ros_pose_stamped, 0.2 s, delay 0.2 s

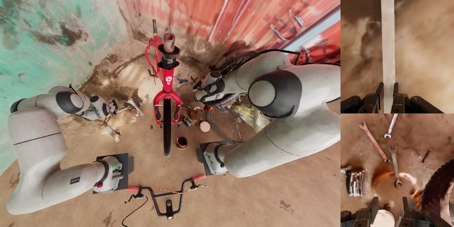R 476 -389 280, -1 -6 -100, 65 -76 4, 41. L 515 514 32, -1 0 -100, -93 -37 1, 18. Camera 102 -11 1106, 30 -9 -95, -12 -99 6
right_pose: {position: {x: 0.4763, y: -0.3893, z: 0.2803}, orientation: {x: 0.937, y: 0.347, z: -0.015, w: 0.027}}
right_gripper: {position: 0.0405}
left_pose: {position: {x: 0.5147, y: 0.5136, z: 0.0318}, orientation: {x: 0.827, y: -0.562, z: -0.004, w: 0.005}}
left_gripper: {position: 0.0181}

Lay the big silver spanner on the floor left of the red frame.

right_pose: {position: {x: 0.4910, y: -0.3835, z: 0.2359}, orientation: {x: 0.923, y: 0.381, z: -0.036, w: 0.021}}
right_gripper: {position: 0.0406}
left_pose: {position: {x: 0.4662, y: 0.5980, z: 0.0755}, orientation: {x: 0.878, y: -0.478, z: -0.001, w: 0.002}}
left_gripper: {position: 0.0002}
